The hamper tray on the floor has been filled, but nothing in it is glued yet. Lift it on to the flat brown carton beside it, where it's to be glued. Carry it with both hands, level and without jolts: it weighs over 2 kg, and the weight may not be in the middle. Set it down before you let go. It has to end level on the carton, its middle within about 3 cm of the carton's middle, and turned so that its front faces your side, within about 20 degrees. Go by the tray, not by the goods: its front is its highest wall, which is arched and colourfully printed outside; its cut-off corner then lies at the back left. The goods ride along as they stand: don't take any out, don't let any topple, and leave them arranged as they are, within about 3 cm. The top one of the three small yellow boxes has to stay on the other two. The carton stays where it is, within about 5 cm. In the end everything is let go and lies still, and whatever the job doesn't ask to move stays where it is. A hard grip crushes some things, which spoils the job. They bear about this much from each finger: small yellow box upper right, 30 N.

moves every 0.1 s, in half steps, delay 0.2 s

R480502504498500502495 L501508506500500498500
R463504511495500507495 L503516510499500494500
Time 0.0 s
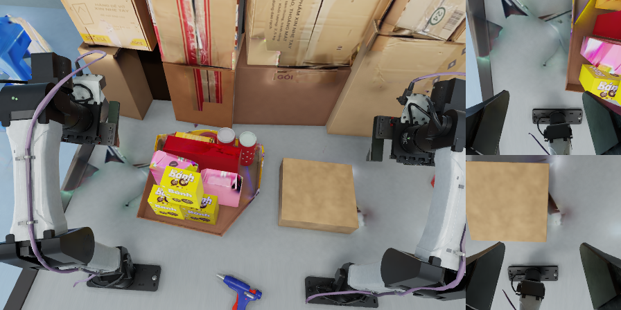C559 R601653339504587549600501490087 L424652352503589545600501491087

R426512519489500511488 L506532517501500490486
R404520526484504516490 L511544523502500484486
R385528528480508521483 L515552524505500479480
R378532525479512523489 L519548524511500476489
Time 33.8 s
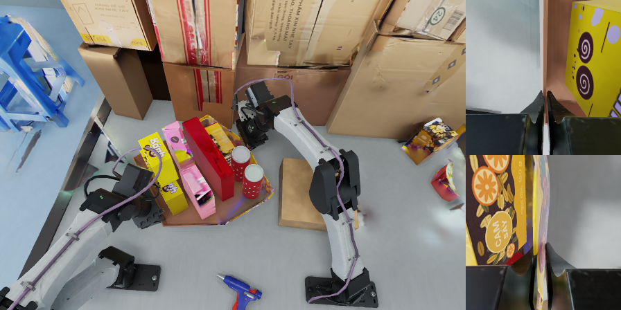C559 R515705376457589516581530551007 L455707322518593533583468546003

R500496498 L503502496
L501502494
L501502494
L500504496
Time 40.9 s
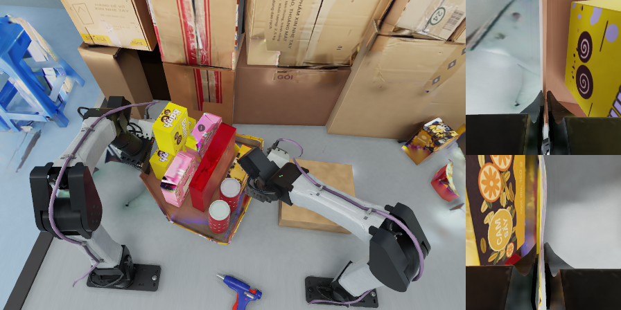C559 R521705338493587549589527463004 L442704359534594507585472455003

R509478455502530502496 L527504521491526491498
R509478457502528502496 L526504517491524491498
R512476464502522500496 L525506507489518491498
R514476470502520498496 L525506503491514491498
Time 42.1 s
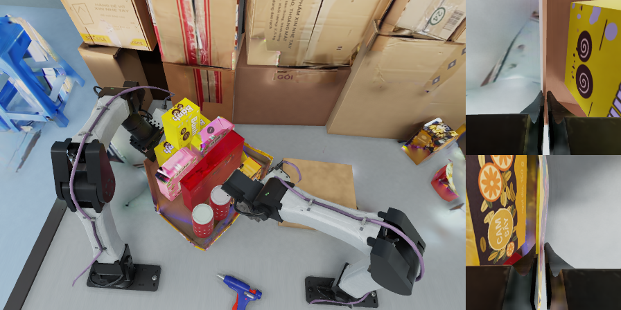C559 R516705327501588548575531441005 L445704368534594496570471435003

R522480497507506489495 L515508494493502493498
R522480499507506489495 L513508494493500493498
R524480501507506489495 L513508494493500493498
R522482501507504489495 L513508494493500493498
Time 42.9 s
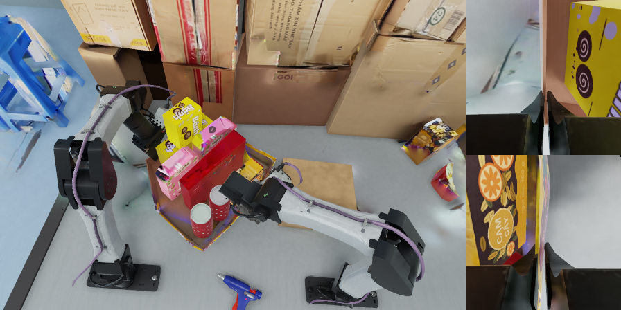C559 R517703326505588548574529439005 L447704369537593495568469433003

R515494506505500493495 L499502490494496501498
R513494504505500495495 L499500490494496501498
R511496505503500496495 L497500488492496503498
R510496503 L496500486492496503498
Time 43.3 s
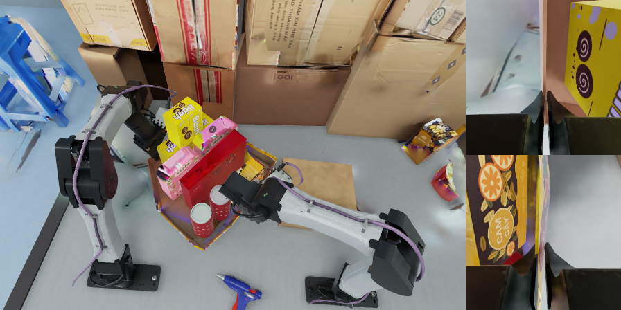C559 R517703326506587548574529439005 L448705370538592495567468433003

R510496503 L497500488492496503498
R510496503 L494500487492496503498
R508496503 L496500486492496503498
R508498501 L496500486494498503498
R506500501 L497500488494498503498
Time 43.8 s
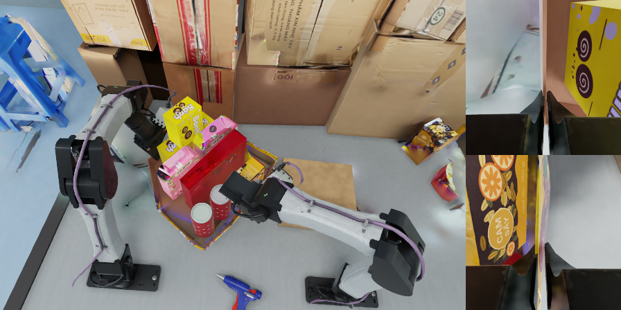C559 R518702327506587549574529440006 L448704369539592495567468434003

R504502501 L495500491
R504502501 L495502493
L497502492
L497502494
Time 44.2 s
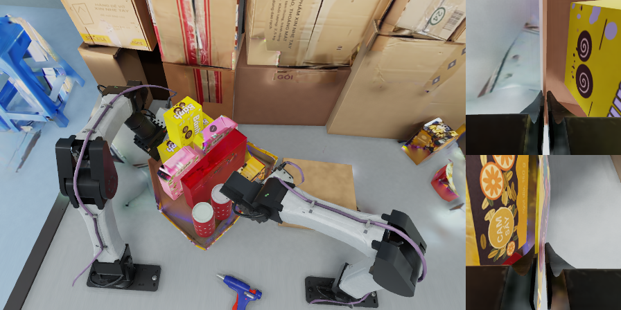C559 R518702327507587550575529440006 L448704369538592494568467435003

L498500496
hold
hold
hold
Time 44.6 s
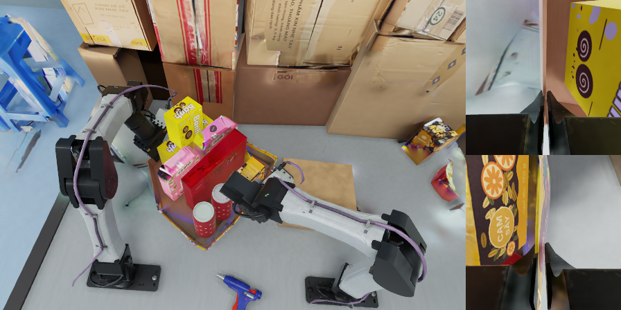C559 R519702327507586550575529440006 L448705368538592493569467436003

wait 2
R500508498 L500506500
R500514498 L500512500
R500522498502500500495 L500520500
R500532500 L498530500504502498498
R500540500 L498540500
R500542502 L500542502
R499536504 L501532506506504499498
R497536506 L499530510508504499498
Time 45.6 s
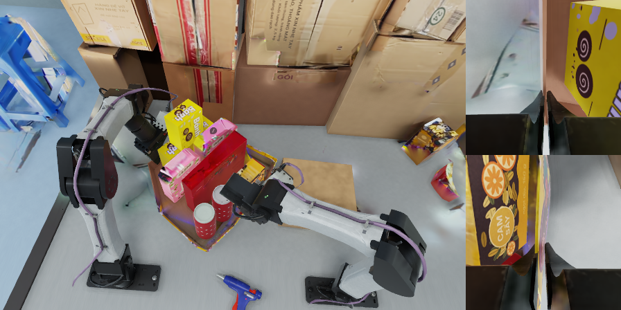C559 R519704326507587549575528441006 L448708367538592491569465437003

R497538506 L499532510508504499498
R497536504 L499530510508504499498
R497536504 L499530512508504499498
R495536507 L499530512508504499498
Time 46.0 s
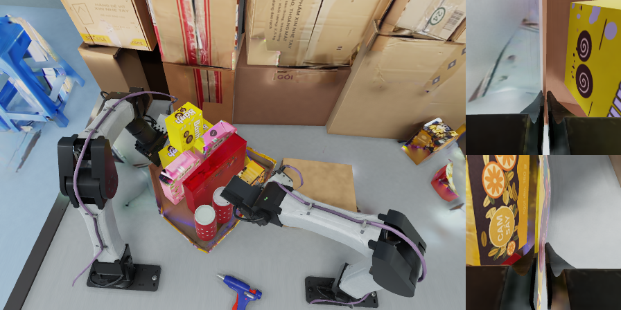C559 R519706326507587550575528441006 L448710366538592491569465437003

R497534506 L499528512508504499498
R497532504 L499528512508504499498
R495532505 L499526510506504499498
R494530503 L499524510506504499498
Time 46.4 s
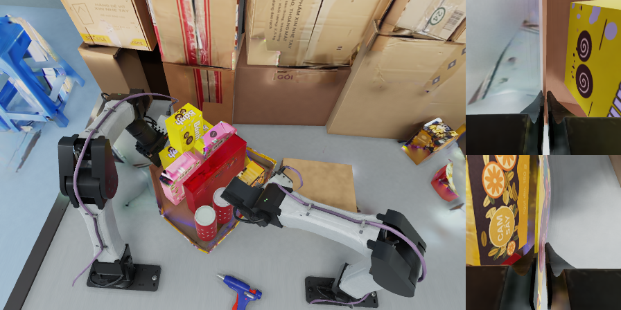C559 R519707326507586551576528441006 L448711367538592492569465437003

R494530503 L499524510506504499498
R494528503 L499524510506504499498
R494522501 L499520508506504499498
R492518499 L497516508504504501498
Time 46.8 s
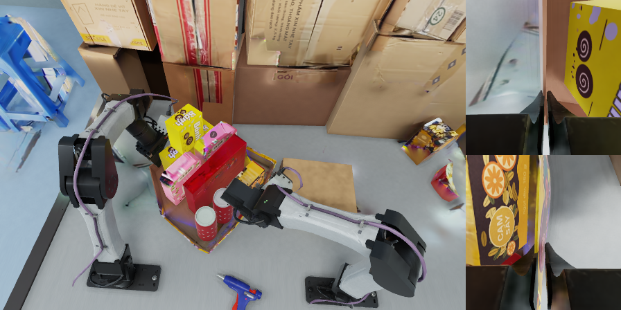C559 R520708327507585552576529442006 L449712367539592492569465436003

R492514497494502503494 L497512508504504501498
R492510497494502503494 L497508506
R492506497495502505495 L497506504
R492506497497502504495 L497506504
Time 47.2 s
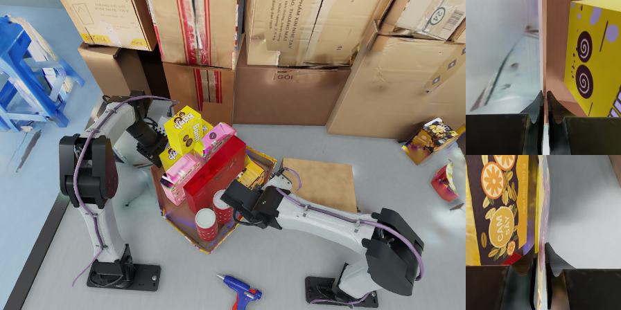C559 R520710327508585552576528442006 L449713367539592493568466436003

R492506497497502504495 L497506504
R492504497497502504495 L497506504
R492502497497502504495 L497506504
R492500497 L497506504
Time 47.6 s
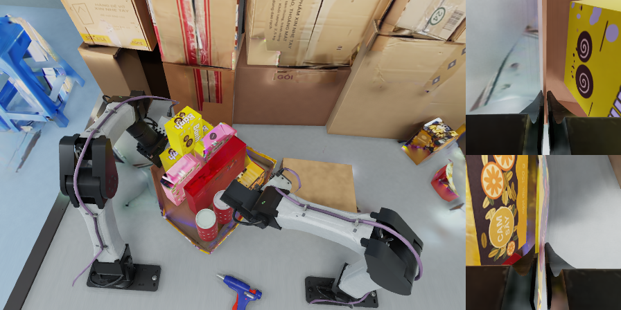C559 R520710327509585552576528442005 L449713367539592493568466436003

R492498497 L497506504
R492498497 L497506504
R492498499 L497506504
R492498499 L497506504
R492498499 L497506504
R492498499 L497506504
R496504497500500502514 L497506504502502502517
R497512492502500498514 L496506502500502500517
R501510490503496496515 L495504505500502500517
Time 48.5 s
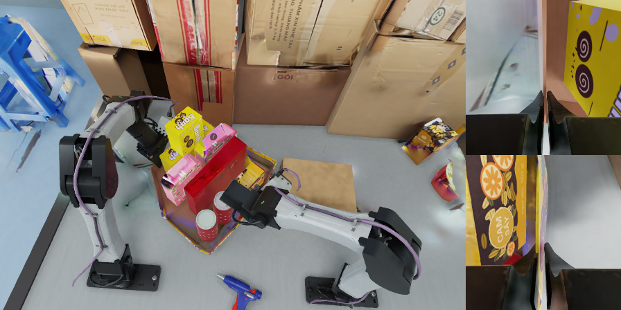C559 R520711327509585551575528440007 L449713367539592493568466435005

R512510484499490488500 L493502507502502500505
R520500479498488486500 L487486512502502500505
R525488475498486484500 L484470516
R531464470498486484500 L481446523
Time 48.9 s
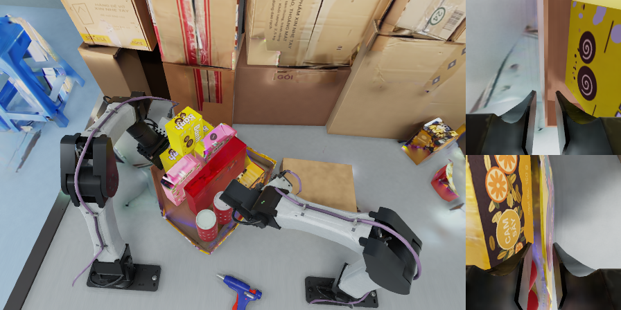C559 R518710328508585553570533437023 L448714367539592492568465435023

R536440465498486482500 L481424525
R546422468498478480504 L477412513502494500500
R557418473497470476500 L473408495500488500500
R577434484496456470500 L468418468498474502505
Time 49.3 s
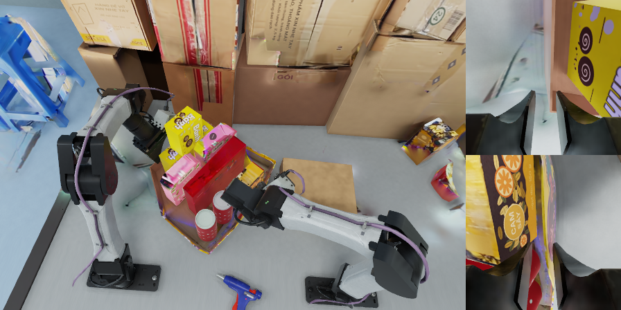C559 R518702327504584554567538437026 L446706372540592495568467435024

R624492473485440445500 L464418452500460504505
R653556479475420427500 L465422430507442507505
R649582484472402423500 L465426412512428513500
R636600493471386425505 L472444405515416522500
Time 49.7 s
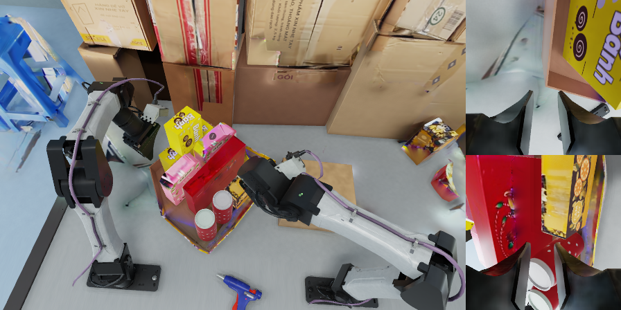C559 R519677338485572568563559451027 L440698365540592496577464447029

R618612495469372429505 L477460412518408528500
R595622506472360435506 L490474417518402530505
R577624519473352441500 L498480420518398530505
R552620530476346449500 L515484424517398524505
